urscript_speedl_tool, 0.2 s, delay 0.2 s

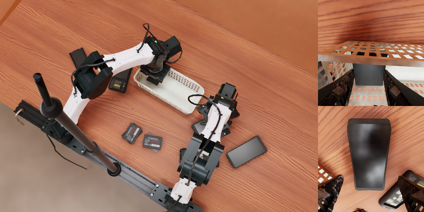R 207 1337 321, 0 100 -1, 45 -1 -89, 91. L -11 1341 525, 0 100 1, 87 0 -50, 52. Camera 1394, 0 96 28, 100 0 0

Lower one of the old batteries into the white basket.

speedl(in_tool([-0.001, -0.001, 0.000, 0.00, 0.00, 0.00]), a=5) # right
rq_move(13) # right
speedl(in_tool([-0.001, 0.000, 0.015, 0.00, 0.00, 0.00]), a=5) # left
rq_move(135) # left
